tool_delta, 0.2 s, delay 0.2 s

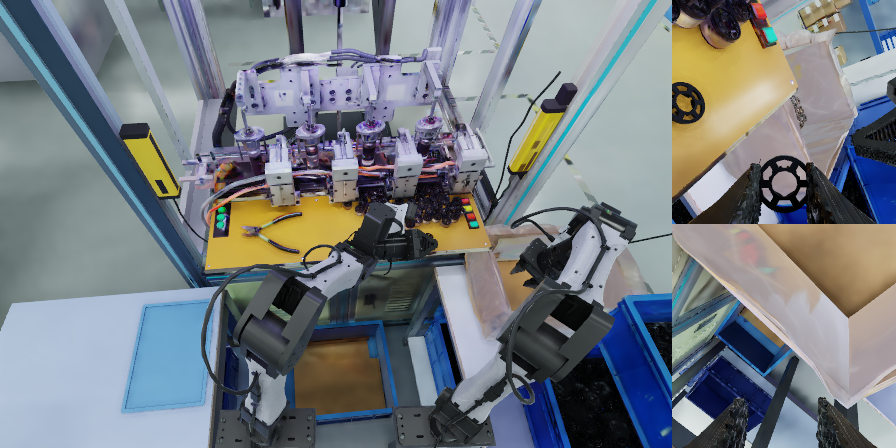R 422 765 384, -21 96 17, 66 26 -70, 36. L 223 750 459, 90 36 27, 44 -81 -39, 23. Camera 1015, 0 82 57, 100 0 0

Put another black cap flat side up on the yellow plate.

R560557545457489437499 L531438438572485540495
